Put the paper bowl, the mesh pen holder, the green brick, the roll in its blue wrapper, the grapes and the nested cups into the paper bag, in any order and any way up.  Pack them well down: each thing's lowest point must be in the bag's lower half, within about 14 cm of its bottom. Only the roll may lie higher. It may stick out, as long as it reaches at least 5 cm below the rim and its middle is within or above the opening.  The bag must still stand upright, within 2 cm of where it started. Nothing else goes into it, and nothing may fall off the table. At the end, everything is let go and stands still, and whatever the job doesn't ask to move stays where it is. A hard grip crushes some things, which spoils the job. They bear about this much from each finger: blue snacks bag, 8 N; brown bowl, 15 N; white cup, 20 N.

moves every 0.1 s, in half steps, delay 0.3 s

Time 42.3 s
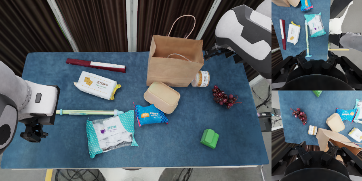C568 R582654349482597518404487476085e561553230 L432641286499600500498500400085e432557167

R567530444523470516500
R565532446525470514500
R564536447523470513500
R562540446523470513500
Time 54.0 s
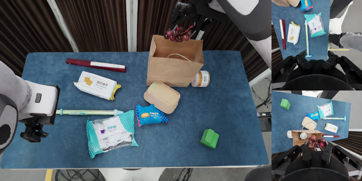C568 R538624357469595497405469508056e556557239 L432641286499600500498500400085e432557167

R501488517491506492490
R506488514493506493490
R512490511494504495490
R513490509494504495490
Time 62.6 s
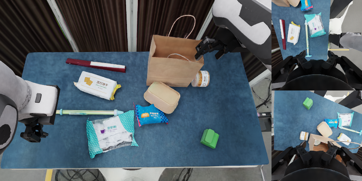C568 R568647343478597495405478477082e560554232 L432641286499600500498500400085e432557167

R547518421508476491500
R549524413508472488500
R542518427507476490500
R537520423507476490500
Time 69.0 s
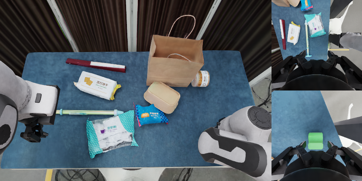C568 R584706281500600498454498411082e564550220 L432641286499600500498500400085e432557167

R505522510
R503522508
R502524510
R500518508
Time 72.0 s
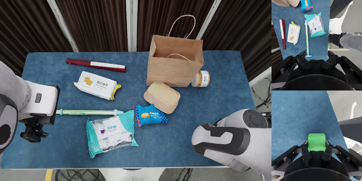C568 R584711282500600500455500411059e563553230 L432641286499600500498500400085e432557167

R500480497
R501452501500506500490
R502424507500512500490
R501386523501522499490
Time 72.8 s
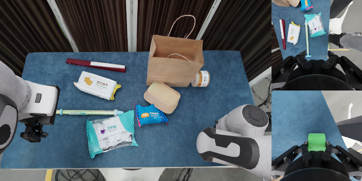C568 R585704284503600497448499415059e564551221 L432641286499600500498500400085e432557167

R500366557504534490490
R499358569502540489490
R494352587504542487490
R493350594505544486490
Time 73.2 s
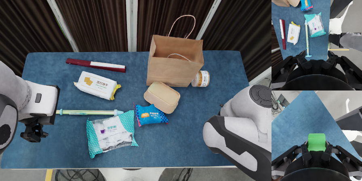C568 R584687293506600499434503425059e563549207 L432641286499600500498500400085e432557167

R487356598505544486490
R480360600505544486490
R473370605504544487490
R467378611502544486490
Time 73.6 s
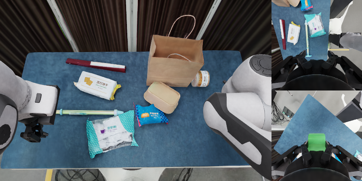C568 R582668307512599499420509441059e561548205 L432641286499600500498500400085e432557167

R462388617502544486490
R454396623503544484490
R452412613504540487490
R453424600504536490490
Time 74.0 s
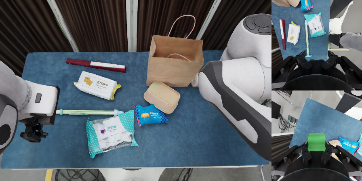C568 R577652322519598500410517460059e559549211 L432641286499600500498500400085e432557167

R455430589502532491490
R470442560501522493490
R466444558501522493490
R461446561502524491490
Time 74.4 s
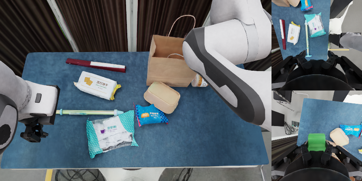C568 R570644338524597499405523479059e557551223 L432641286499600500498500400085e432557167

R452444568505526491490
R460450553504520493490
R460458547503518494490
R465464541503518494490
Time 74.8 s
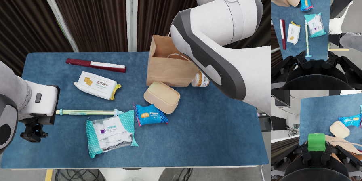C568 R564641347528596498404528491059e555554232 L432641286499600500498500400085e432557167

R468466538503518494490
R469466534503516497490
R474464525503512497490
R480464519501510499490
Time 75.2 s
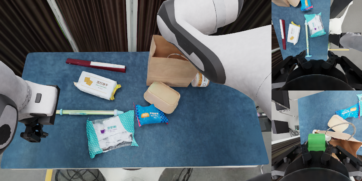C568 R559641355531595498405531500059e553557240 L432641286499600500498500400085e432557167

R485464513500508497490
R486464509500508497490
R488464508501506499490
R486464506500506500490
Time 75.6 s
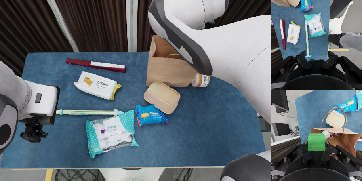C568 R555642359533594497406533506059e551560245 L432641286499600500498500400085e432557167

R488464505500506500490
R490462502
R494460497
R497458494
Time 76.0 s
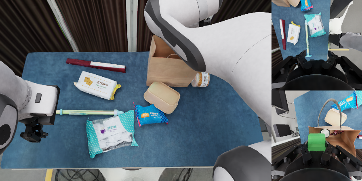C568 R553644362534594497406534509059e550562247 L432641286499600500498500400085e432557167

R497454492
R498454490
R498454490
R498460490
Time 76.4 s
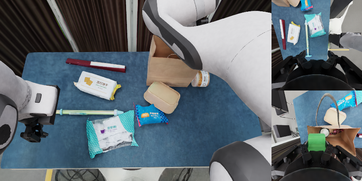C568 R553644362534594497407534511059e550562249 L432641286499600500498500400085e432557167

R500470492
R501482490
R505494491
R505502494
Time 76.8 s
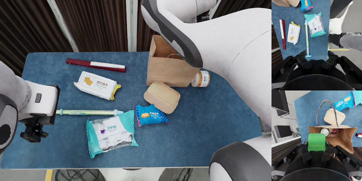C568 R552639362534594496407534511059e550562248 L432641286499600500498500400085e432557167

R504506496
R501508496
R498506496
R498506496
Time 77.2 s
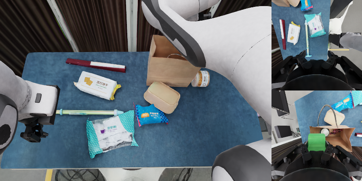C568 R553638362534594496407534512059e550562247 L432641286499600500498500400085e432557167

R497502497
hold
hold
hold
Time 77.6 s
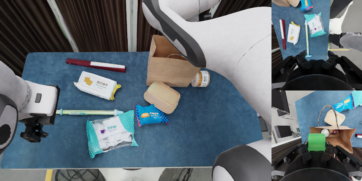C568 R553639361534594495407534510059e550562247 L432641286499600500498500400085e432557167

hold
hold
hold
hold
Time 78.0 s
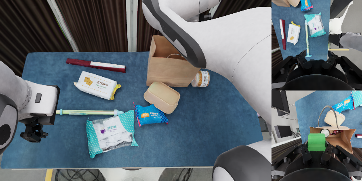C568 R553638361534594496407534510059e550561247 L432641286499600500498500400085e432557167

hold
hold
hold
hold
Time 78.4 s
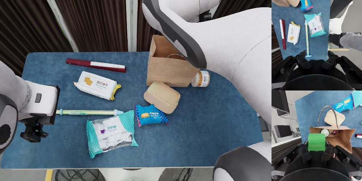C568 R552639361534594496406534510059e550561247 L432641286499600500498500400085e432557167

R499514501
R499528501
R499554501
R501576501
R503594503
R504606504
R505592507
R506592508e482520526
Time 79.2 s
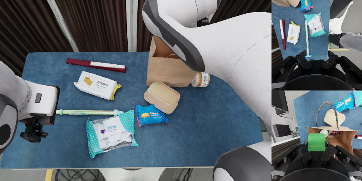C568 R552646360533594497406533508059e550562248 L432641286499600500498500400085e432557167

R508590510e477522528
R506576511
R500574508
R498566509
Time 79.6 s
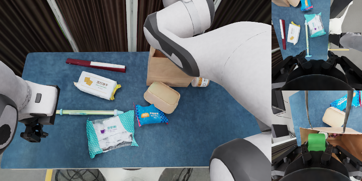C568 R553660360532595496406532508059e550563250 L432641286499600500498500400085e432557167

R498560509
R499546510
R499540510e471518517
R499534513e467518516
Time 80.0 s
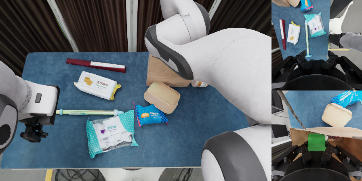C568 R553670360532595496406532508059e548565252 L432641286499600500498500400085e432557167

R498532511
R495530512
R498528511
R501526511
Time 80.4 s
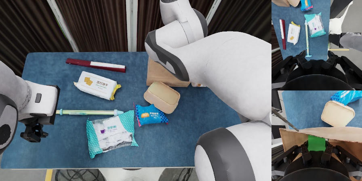C568 R554674360532595496406532510059e547567254 L432641286499600500498500400085e432557167

R501526511e469516513
R499524510e465518512
R498520511501498496514
R495514512501496496511
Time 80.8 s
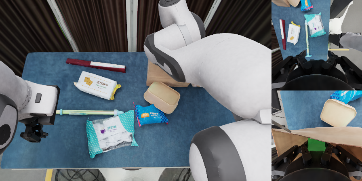C568 R554677360532595496406532510059e545568254 L432641286499600500498500400085e432557167

R495510512500498497511
R498508511
R501508511
R501508511
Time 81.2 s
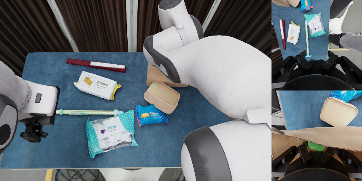C568 R553679360532595497406533511070e543568255 L432641286499600500498500400085e432557167

R498506511
R498504511
R496500510
R499498507
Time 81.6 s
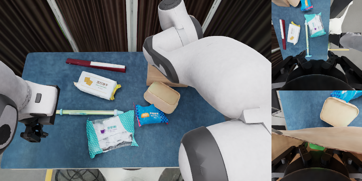C568 R554679360533594496406533510070e542569255 L432641286499600500498500400085e432557167

hold
R503496497
R503498494
R503498494
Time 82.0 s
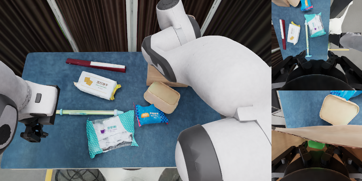C568 R553680362533594497406533510070e541570256 L432641286499600500498500400085e432557167

R500498494
R500498494
R500498494
R500498497
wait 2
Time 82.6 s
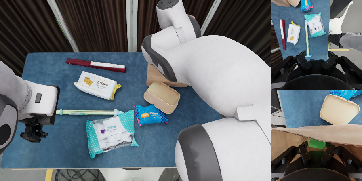C568 R553680362533594496406534510070e541570256 L432641286499600500498500400085e432557167

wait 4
R496478499
R493458499
R489420498
R484390497
R486362495
R487348494501496501500e502462450
